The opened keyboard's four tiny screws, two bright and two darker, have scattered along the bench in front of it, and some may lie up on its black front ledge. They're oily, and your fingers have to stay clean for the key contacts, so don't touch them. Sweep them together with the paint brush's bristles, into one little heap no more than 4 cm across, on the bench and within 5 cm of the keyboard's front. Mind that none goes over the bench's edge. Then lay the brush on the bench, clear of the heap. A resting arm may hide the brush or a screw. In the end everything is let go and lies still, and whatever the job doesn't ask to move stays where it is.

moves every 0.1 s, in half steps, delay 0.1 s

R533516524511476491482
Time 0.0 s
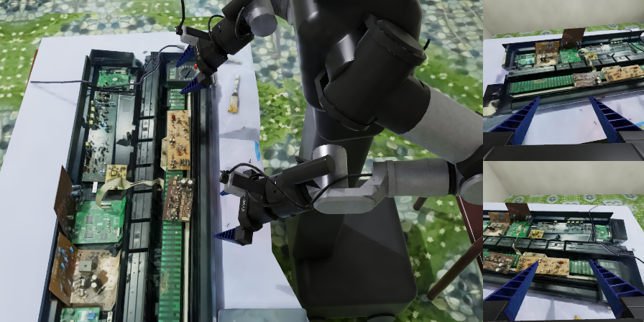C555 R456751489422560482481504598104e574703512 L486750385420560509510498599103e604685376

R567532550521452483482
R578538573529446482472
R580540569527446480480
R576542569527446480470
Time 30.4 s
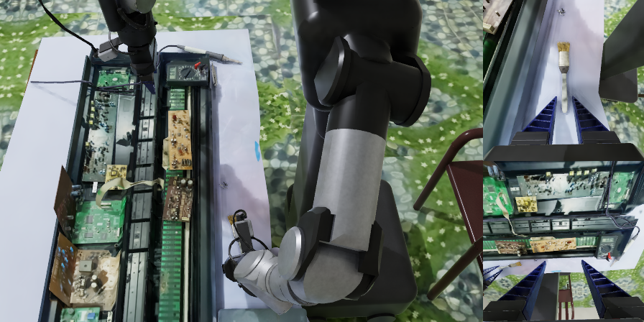C555 R443742476500600500494500600072e480663524 L502798380486581556597500524034e532678327

hold
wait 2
L500480494
L503460488
L503438482498500500512
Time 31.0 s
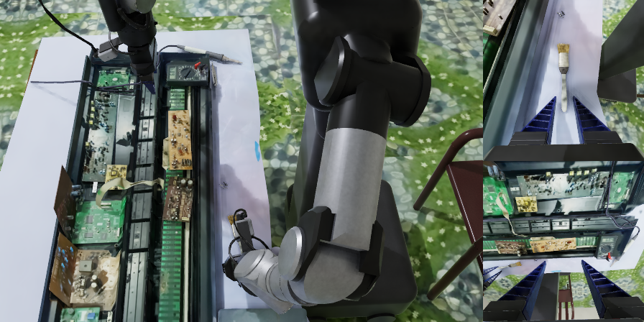C555 R443742476500600500494500600072e480663524 L502796380486581556597500524036e532675325

L505426484500500500512
L505418486500502500521
L505414488500502500516
L500448496500502502508
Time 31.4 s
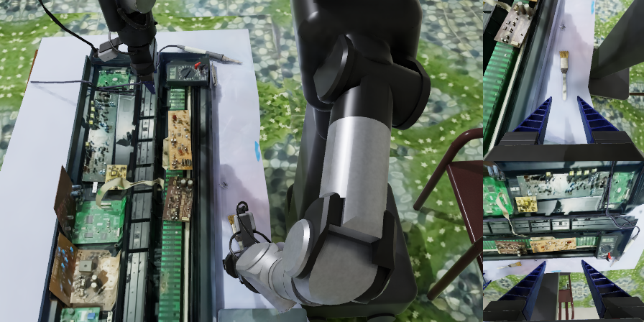C555 R443742476500600500494500600072e480663524 L503780376486582556597500524057e532662321

L502486500
L504500500
hold
hold
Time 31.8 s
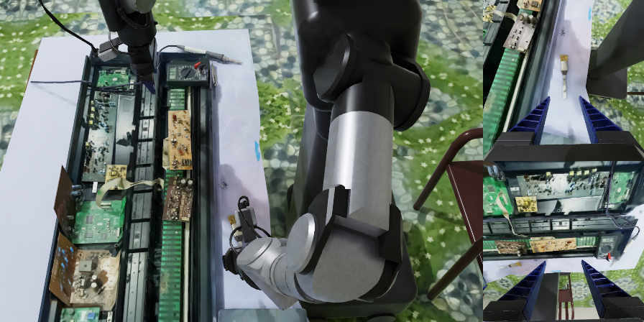C555 R443742476500600500494500600072e480663524 L503776375486582556597500524061e533656319

hold
hold
hold
hold
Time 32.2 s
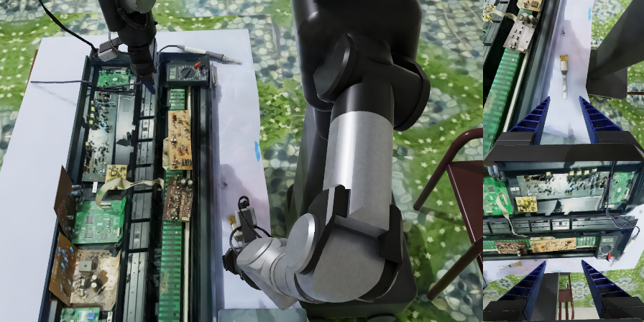C555 R443742476500600500494500600072e480663524 L503776375486582556597501524061e533656319

hold
hold
hold
hold
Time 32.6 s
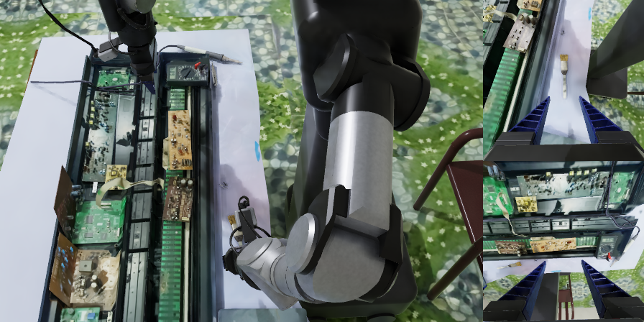C555 R443742476500600500494500600072e480663524 L503776375486582556597501524061e533656319

hold
hold
hold
hold
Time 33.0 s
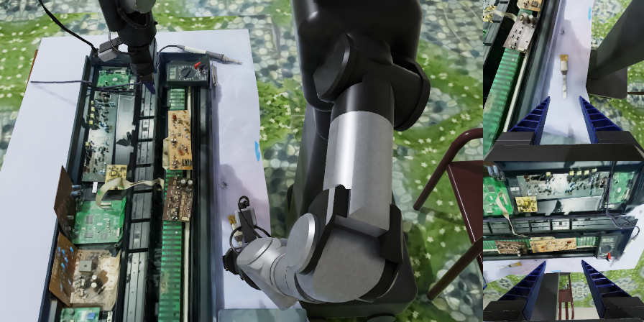C555 R443742476500600500494500600072e480663524 L503776375486582556597501524061e533656319

done
